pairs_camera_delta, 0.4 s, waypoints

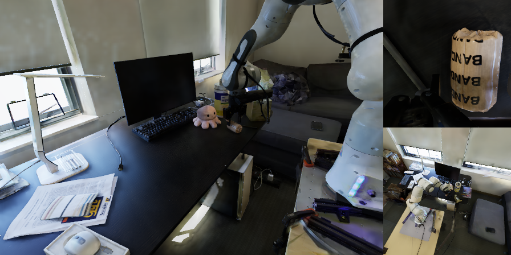R 236 -26 1078, 4 90 44, -88 24 -41, 70. Camera 504, -5 -90 -44

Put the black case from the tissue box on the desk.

position x=+2 y=-152 z=-68 rotation rx=-1.2 ry=-20.6 rz=-10.4 grip=+1
